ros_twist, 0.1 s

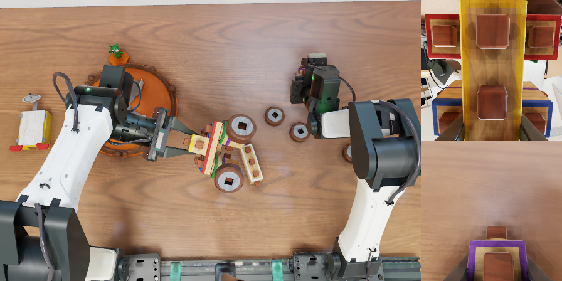R 504 -229 14, 82 3 -56, 4 -100 1, 31. L 243 66 221, -12 -91 -39, 92 -25 29, 31. Camera 23 33 887, 32 0 -95, -1 -100 0

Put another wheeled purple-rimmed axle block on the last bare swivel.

right_twist: {linear: {x: 0.000, y: 0.000, z: 0.061}, angular: {x: 0.00, y: 0.00, z: 0.00}}
right_gripper: {position: 0.000}
left_twist: {linear: {x: 0.000, y: 0.000, z: 0.000}, angular: {x: 0.00, y: 0.00, z: 0.00}}
left_gripper: {position: 0.000}
